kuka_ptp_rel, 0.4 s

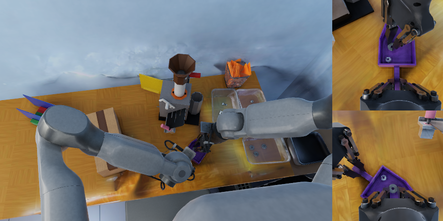R joints 50 49 -121 111 73 -24 -13, 375 -132 16, 3 28 -96, 99 -16 -1, 19. L joints 154 78 -86 -112 -129 14 -53, 310 -83 12, 25 -24 -94, -70 -71 0, 12. Camera 103 34 990, 44 -6 -90, -13 -99 0

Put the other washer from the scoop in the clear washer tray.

R: PTP_REL {A1 6.84, A2 -2.76, A3 -2.11, A4 2.65, A5 -1.92, A6 -1.33, A7 -4.50}
R: GRIP(15.5)
L: GRIP(0.0)
